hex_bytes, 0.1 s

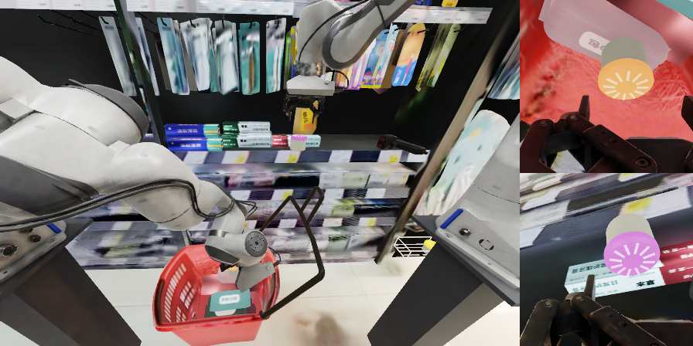R 168 141 700, 6 95 31, -97 -1 23, 87. L -96 686 462, -27 86 43, -85 0 -52, 88. Camera 268, 1 48 88, 100 -1 0

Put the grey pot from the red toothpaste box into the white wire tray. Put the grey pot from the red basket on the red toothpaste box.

80080080080080080000080080080080080080000F
